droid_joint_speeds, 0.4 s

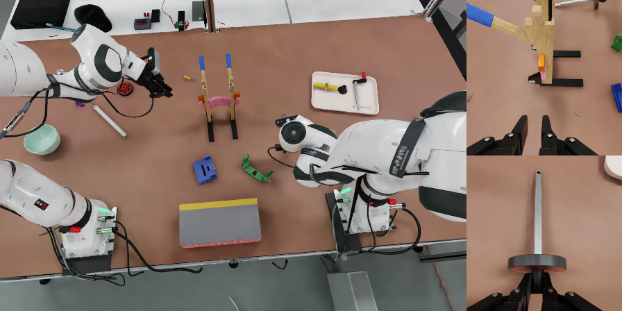R joints -16 -25 88 -169 11 162 57, 218 -288 49, 32 -22 -92, 3 -97 24, 17. L joints -35 -7 0 -143 -47 148 89, 409 187 222, 5 -52 -85, -100 -7 -2, 21. Camera -264 -18 1050, 42 -2 -91, -8 -100 -1

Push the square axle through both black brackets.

[0.20, -0.04, -0.19, 0.00, 0.04, -0.09, -0.04, 1.00, 0.00, 0.00, 0.00, 0.00, 0.00, 0.00, 0.00, 0.77]
